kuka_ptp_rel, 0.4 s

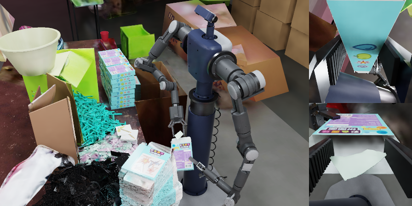R joints -61 74 2 -110 15 48 35, 192 74 15, 18 73 -66, 90 -40 -20, 58. L joints -74 -80 100 -31 -134 99 44, 166 219 -73, 45 -86 23, 37 42 83, 35. Camera 869 1473 1329, -28 -78 -56, -94 34 0

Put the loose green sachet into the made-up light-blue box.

R: PTP_REL {A1 -1.69, A2 1.09, A3 0.05, A4 3.73, A5 -2.22, A6 -2.16, A7 -0.01}
R: GRIP(50.7)
L: GRIP(31.8)
